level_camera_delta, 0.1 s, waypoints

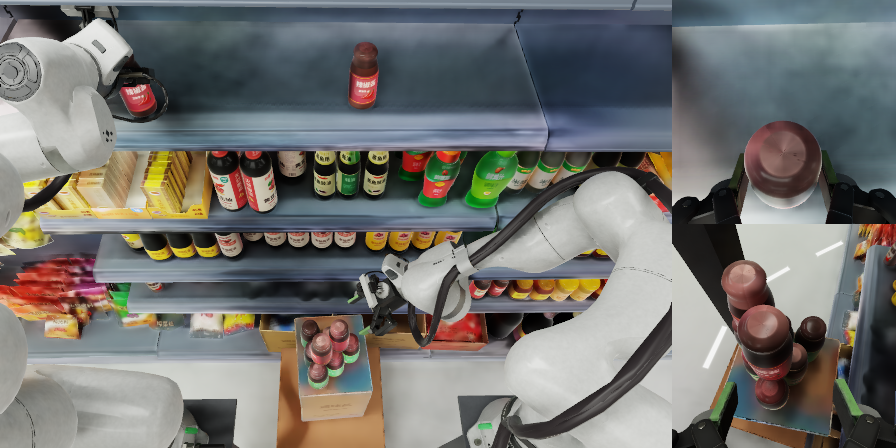R 74 1190 434, -68 70 -22, -31 0 95, 80. L -383 619 702, 0 67 74, 100 -1 1, 56. Camera 1025, 1 85 52, 100 -2 0

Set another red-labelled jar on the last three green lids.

R550468526501511479499 L500488505503500500484
